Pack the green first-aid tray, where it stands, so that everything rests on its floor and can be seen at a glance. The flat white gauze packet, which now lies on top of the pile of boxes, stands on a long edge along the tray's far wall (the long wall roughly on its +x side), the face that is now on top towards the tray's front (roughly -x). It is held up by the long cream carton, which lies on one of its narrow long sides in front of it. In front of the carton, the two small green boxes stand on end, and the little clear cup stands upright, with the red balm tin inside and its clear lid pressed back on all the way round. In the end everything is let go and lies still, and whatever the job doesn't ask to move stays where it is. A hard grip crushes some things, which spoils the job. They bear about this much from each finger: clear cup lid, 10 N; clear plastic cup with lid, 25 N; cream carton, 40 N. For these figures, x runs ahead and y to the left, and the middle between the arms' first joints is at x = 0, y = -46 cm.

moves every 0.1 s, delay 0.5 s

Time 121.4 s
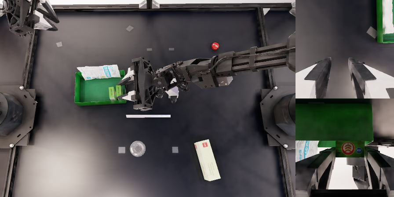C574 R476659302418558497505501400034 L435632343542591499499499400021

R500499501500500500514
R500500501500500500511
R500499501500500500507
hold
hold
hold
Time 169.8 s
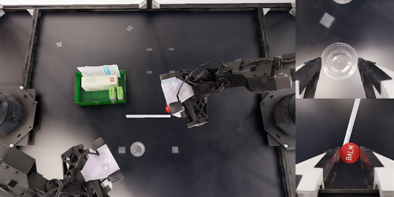C574 R514656285451586486473501596025 L470653245529594517553500415045

R476496474500492500490
R473494470500491501490
R479496476500493501490
R481499480500494501490
R481502482500495501490
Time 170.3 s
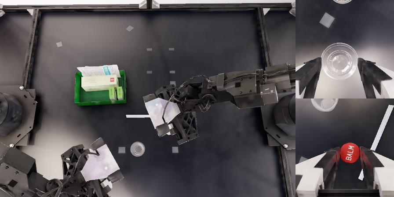C574 R506655274453586480462501592025 L470653245529594517553500415045

R482503484500495501490
R483501485500496501490
R486500487500497501490
R489499492
R492501496
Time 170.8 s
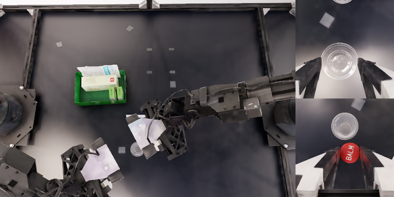C574 R498654264456586475452501588025 L470653245529594517553500415045

R492503498
R493504498
R492505498
R493505497
R492503497
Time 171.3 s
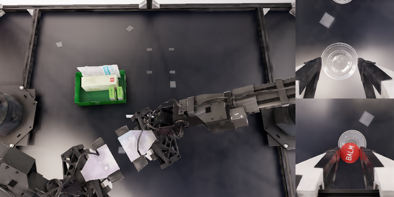C574 R493656258458586473448501585025 L470653245529594517553500415045

R493500499
R493497500
R495497500
R494496500
R494497500
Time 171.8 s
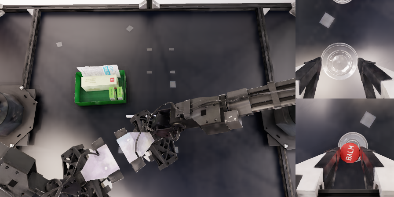C574 R492660257458587473448501586025 L470653245529594517553500415045

R494496500
R496497501
R498499501
hold
hold
hold
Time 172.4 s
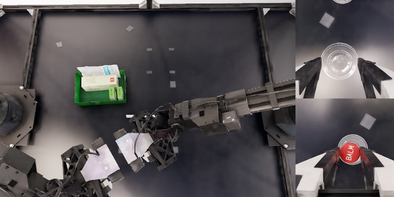C574 R492660257457586473448501585025 L470653245529594517553500415045

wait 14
R500503501500499500490
R499505502
R499507502
R499507502
R500509502
R500506503
